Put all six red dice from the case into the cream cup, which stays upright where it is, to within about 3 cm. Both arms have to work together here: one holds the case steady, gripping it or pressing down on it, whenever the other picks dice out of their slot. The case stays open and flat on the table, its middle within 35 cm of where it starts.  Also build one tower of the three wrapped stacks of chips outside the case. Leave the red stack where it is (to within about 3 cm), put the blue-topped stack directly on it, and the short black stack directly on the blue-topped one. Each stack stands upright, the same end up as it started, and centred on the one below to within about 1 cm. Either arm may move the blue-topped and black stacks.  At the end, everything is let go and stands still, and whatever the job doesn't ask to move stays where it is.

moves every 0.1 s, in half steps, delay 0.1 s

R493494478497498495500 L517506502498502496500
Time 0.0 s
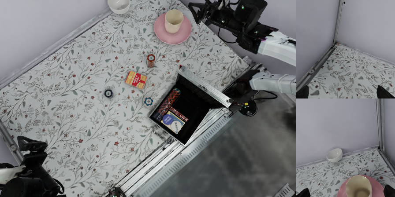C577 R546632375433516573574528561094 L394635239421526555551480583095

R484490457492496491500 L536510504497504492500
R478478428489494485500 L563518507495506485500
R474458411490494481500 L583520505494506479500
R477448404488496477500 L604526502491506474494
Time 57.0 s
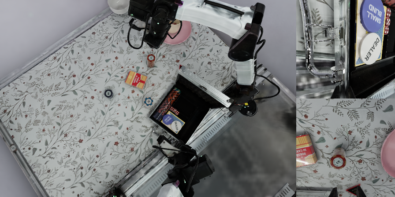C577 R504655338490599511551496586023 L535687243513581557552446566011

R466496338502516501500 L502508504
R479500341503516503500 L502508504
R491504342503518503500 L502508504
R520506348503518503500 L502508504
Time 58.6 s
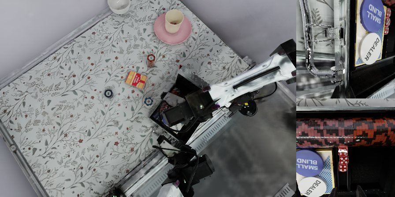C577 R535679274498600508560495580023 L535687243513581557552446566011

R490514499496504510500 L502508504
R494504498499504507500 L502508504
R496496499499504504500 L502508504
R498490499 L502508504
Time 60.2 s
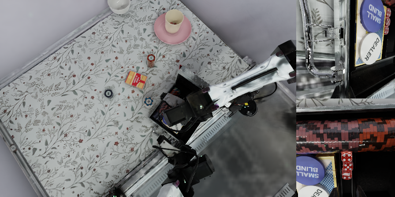C577 R534682274494600506562499579023 L535687243513581557552446566011

R496498499 L502508504
R496498499 L502508504
R496498499 L502508504
L502508504
L502508504
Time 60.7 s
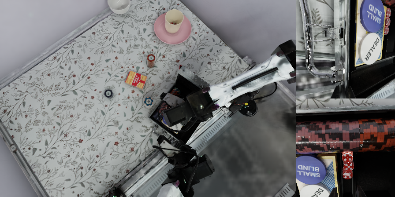C577 R533682274493600506562499579023 L535687243513581557552446566011

L502508504
R499512502 L502508504
R497524503 L502508504
R499530504 L502508504
R500534506 L502508504
R505540507 L502508504
R506544508 L502508504
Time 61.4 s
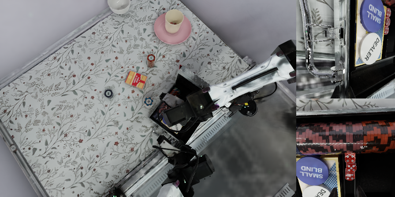C577 R532682273492600505562501579023 L535687243513581557552446566011

R509550508 L502508504
R509552508504500495500 L502508504
R509548508504500495500 L502508504
R509540508504500495500 L502508504
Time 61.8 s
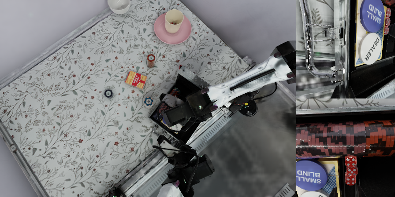C577 R533685273491599505562501579023 L535687243513581557552446566011

R506534508504498495500 L502508504
R509532508502498494500 L502508504
R511532509504498493500 L502508504
R512528508504500493500 L502508504
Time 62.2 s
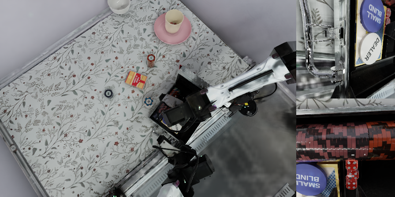C577 R532686273491599505562502579023 L535687243513581557552446566011

R508518507 L502508504
R508518507 L502508504
R508518507 L502508504
R506518505 L502508504
R506518505 L502508504
R506518505 L502508504
R506518505 L502508504
R506518505 L502508504
R506518505 L502508504
R506518505 L502508504
R503486503 L502508504
R500456500 L502508504
R500438500 L502508504
R498422499 L502508504
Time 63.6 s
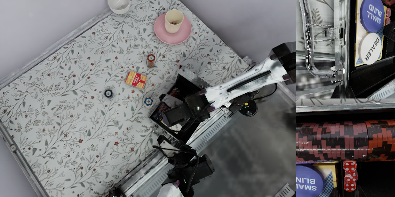C577 R532686273493600506562500579023 L535687243513581557552446566011

R504438495 L502508504
R511456494 L502508504
R511466494 L502508504
R504466493 L502508504
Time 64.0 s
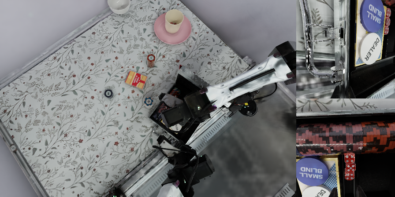C577 R532681273495600507562498579023 L535687243513581557552446566011

R501466493 L502508504
R498466493498500506500 L502508504
R497474495496500507500 L502508504
R497484497496500507500 L502508504
R498490499496500507500 L502508504
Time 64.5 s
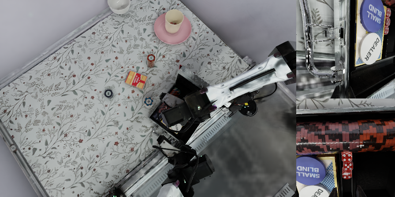C577 R533681274496600507562497579023 L535687243513581557552446566011

R499498502 L502508504
R503502503 L502508504
R499502502 L502508504
L502508504
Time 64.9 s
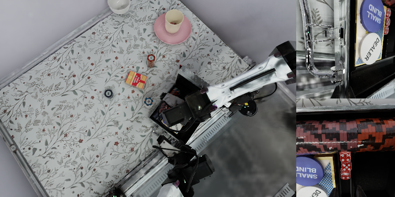C577 R534682274496600507562497579023 L535687243513581557552446566011

R497494497 L502508504
R497492497 L502508504
R498492499 L502508504
R500492500 L502508504
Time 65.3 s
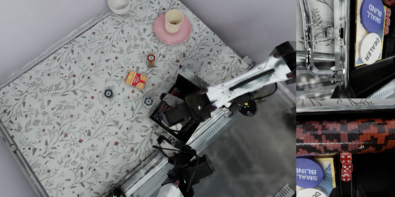C577 R534683274495600507562497579023 L535687243513581557552446566011

R501492498 L502508504
R500490500 L502508504
R498490499 L502508504
R498494499 L502508504
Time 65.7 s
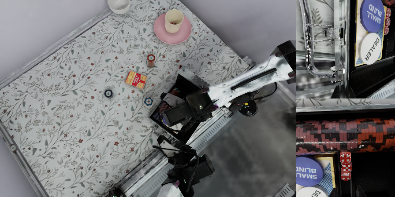C577 R534682274494600507562498579023 L535687243513581557552446566011

L502508504
L502508504
L502508504
L502508504
R497514500 L502508504
R494524500 L502508504
R496530502 L502508504
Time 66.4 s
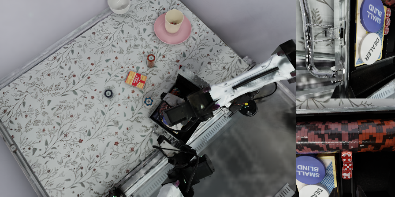C577 R533682274493600506561500579023 L535687243513581557552446566011

R496532502 L502508504
R497532500 L502508504
R497534500 L502508504
R499536502 L502508504
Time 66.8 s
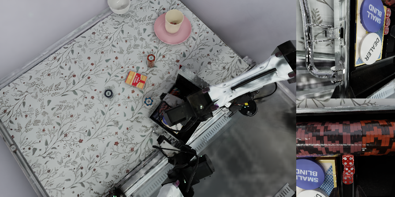C577 R533684274491599506561501579023 L535687243513581557552446566011

R500538503 L502508504
R499530502 L502508504
R499524502 L502508504
R499518502 L502508504
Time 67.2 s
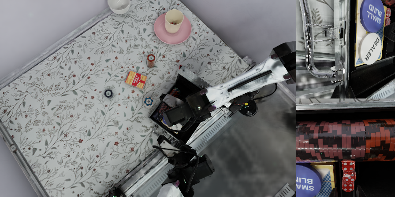C577 R533687274492599506561501579023 L535687243513581557552446566011

R499516502 L502508504
R499516502 L502508504
R499516502 L502508504
R499514502 L502508504
R500508500 L502508504
R500506500 L502508504
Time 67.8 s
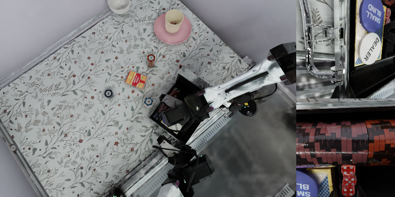C577 R533688274493600506561500579023 L535687243513581557552446566011

R500506500 L502508504
R500506500 L502508504
R500506500 L502508504
R500506500 L502508504
R500506500 L502508504
R500506500 L502508504
R500506500 L502508504
R500506500 L502508504
R500506500 L502508504
R500504500501500498492 L502508504
R500504500501500498492 L502508504
R498504499501500498489 L502508504
R501504498501500498494 L502508504
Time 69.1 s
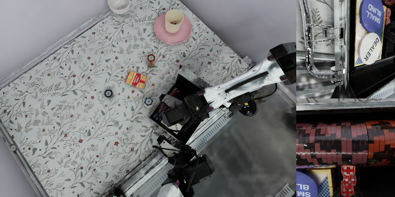C577 R533688274493600506561500579015 L535687243513581557552446566011

L502508504
R501504498 L502508504
R500504500 L502508504
R501496498501500498505 L502508504
R503488500 L502508504
R501468498 L502508504
R501450498 L502508504
R490418496 L502508504
R481390494 L502508504
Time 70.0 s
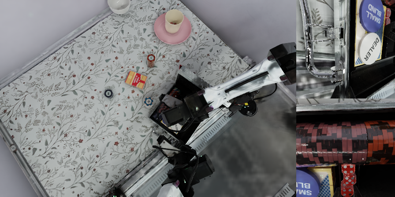C577 R533687274494600507561498579014 L535687243513581557552446566011

R454374495 L502508504
R436370498503498503500 L502508504
R422386514507496498500 L502508504
R415404527511494494500 L502508504
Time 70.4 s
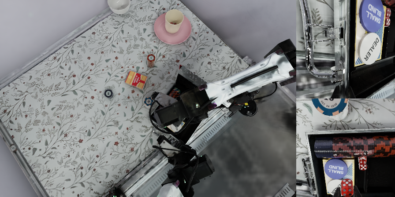C577 R521670271489599505561503579014 L535687243513581557552446566011

R423416555512492495500 L502508504
R430420577510492498500 L502508504
R447420613508490499500 L502508504
R455418638506488502500 L502508504
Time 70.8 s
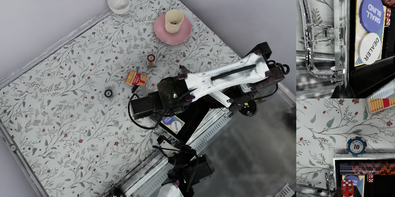C577 R504660278487599507561503579014 L535687243513581557552446566011

R473428657504486501500 L502508504
R491440664503484497500 L502508504
R520452660500484494500 L502508504
R540458656495482496500 L502508504
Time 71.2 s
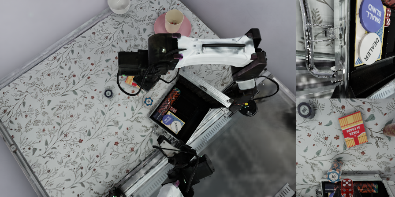C577 R496652304485598509561502579014 L535687243513581557552446566011

R563464650493482496500 L502508504
R573462648493484499500 L502508504
R583458643493484502500 L502508504
R585448637495484509500 L502508504
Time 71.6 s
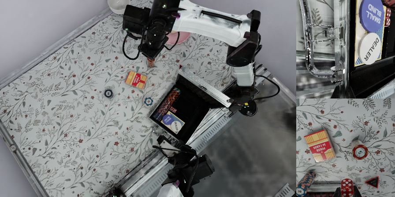C577 R502653332490599506561501580014 L535687243513581557552446566011

R588446634495484512500 L502508504
R590450631497484513500 L502508504
R589458630498484514500 L502508504
R587462628500484516500 L502508504
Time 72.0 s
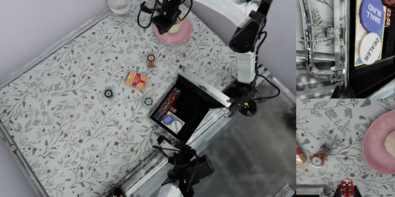C577 R516652359489599504561503579014 L535687243513581557552446566011

R580470625500482518500 L502508504
R570478624500482518500 L502508504
R548500597500482516500 L502508504
R531518569500484513500 L502508504
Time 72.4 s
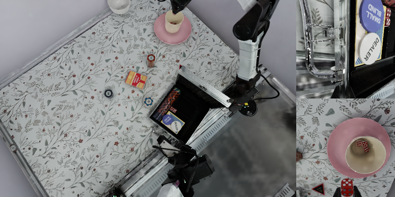C577 R532653386483598505560507580014 L535687243513581557552446566011

R508532528496484510500 L502508504
R487538509501486511500 L502508504
R476538500501490511500 L502508504
R474532499501492511500 L502508504
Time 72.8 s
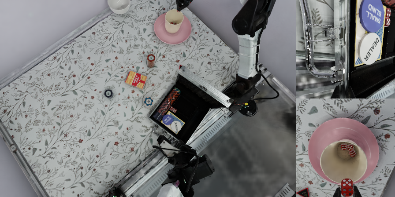C577 R535661390484599501557509582014 L535687243513581557552446566011

R473502501505494512500 L502508504
R476484500507496514500 L502508504
R480480496504496511500 L502508504
R484478491502496510500 L502508504
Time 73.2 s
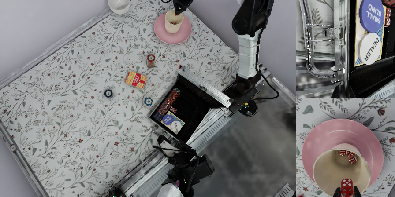C577 R534666391483599501556509582014 L535687243513581557552446566011

R485474490502496510500 L502508504
R485474490501496508500 L502508504
R488474490501496508500 L502508504
R491476489502496507500 L502508504
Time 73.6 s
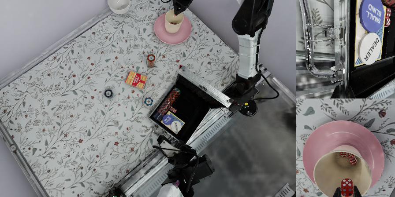C577 R533666391481598501556510582014 L535687243513581557552446566011

R494476492503498505500 L502508504
R497478495 L502508504
R500480497 L502508504
R503488500 L502508504
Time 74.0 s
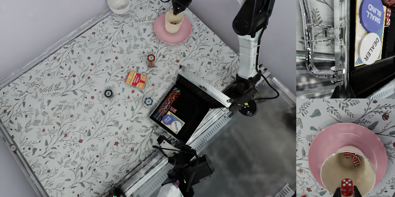C577 R532664390479598501554511583014 L535687243513581557552446566011

L502508504
R502508501 L502508504
R502510501 L502508504
R502508501 L502508504
R502508501 L502508504
R502508501 L502508504
R502508501 L502508504
R502508501 L502508504
R502506501 L502508504
R502506501 L502508504
R496522502 L502508504
R490536502 L502508504
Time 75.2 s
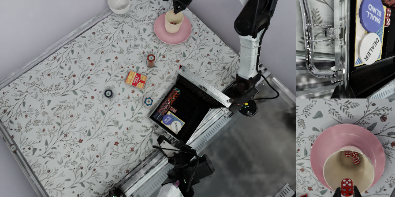C577 R532662390478598502554510583014 L535687243513581557552446566011

R485554503 L502508504
R480562504 L502508504
R478566507 L502508504
R475570510 L502508504
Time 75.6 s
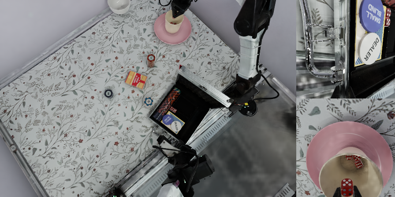C577 R531671388479598500554511584014 L535687243513581557552446566011

R478560513 L502508504
R481552513 L502508504
R485534511 L502508504
R489520509 L502508504
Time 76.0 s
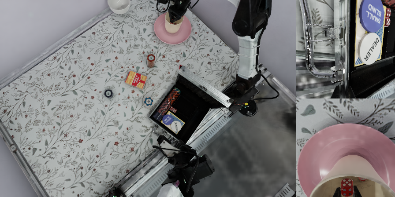C577 R529677389479598501554511584014 L535687243513581557552446566011

R492514506500502500514 L502508504
R495512503498502499509 L502508504
R497514503498502499506 L502508504
R497512503 L502508504
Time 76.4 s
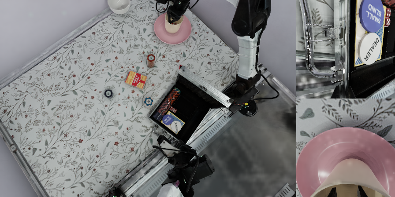C577 R529678390478598502554511584023 L535687243513581557552446566011

R497508503 L502508504
R497504503 L502508504
L502508504
R497474503 L502508504
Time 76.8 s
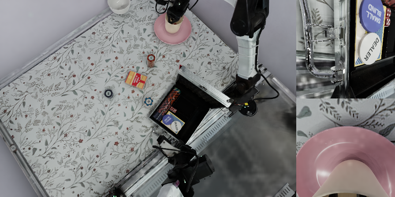C577 R529680390479598501554511583023 L535687243513581557552446566011

R500450503 L502508504
R502412501 L502508504
R507384495 L502508504
R509382474497500495500 L502508504
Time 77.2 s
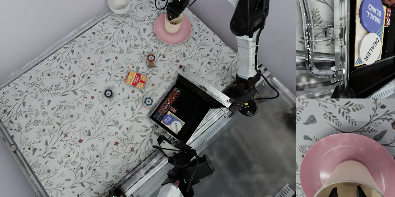C577 R527672392476597504554510583023 L535687243513581557552446566011

R512394452492500491500 L502508504
R506426420489500485500 L502508504
R494446400486500483500 L502508504
R476468368487502481500 L502508504
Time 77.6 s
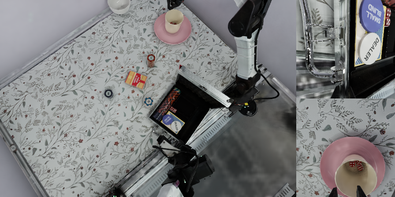C577 R524656388476597506554509584023 L535687243513581557552446566011

R461468350493502483500 L502508504
R451468336496504486500 L502508504
R452462329501508490500 L502508504
R455462335504510493500 L502508504
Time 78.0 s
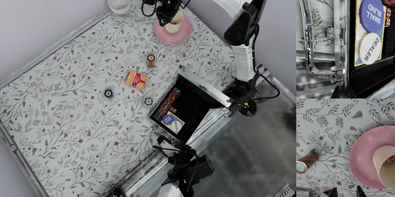C577 R514655365484599499551509586023 L535687243513581557552446566011

R462470343505514494500 L502508504
R463480347507514495500 L502508504
R465488348507516495500 L502508504
R468492348507516498500 L502508504
